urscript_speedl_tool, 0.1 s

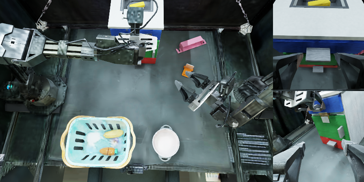R 165 548 247, -69 -2 72, 68 32 66, 63. L -8 535 414, 3 62 79, 100 -1 -3, 63. Camera 777, -1 94 34, 100 1 0

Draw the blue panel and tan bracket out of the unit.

speedl(in_tool([0.000, 0.000, 0.000, 0.00, 0.00, 0.00]), a=5) # right
rq_move(1) # right
speedl(in_tool([-0.016, 0.003, 0.004, 0.05, 0.01, 0.05]), a=5) # left
rq_move(0) # left
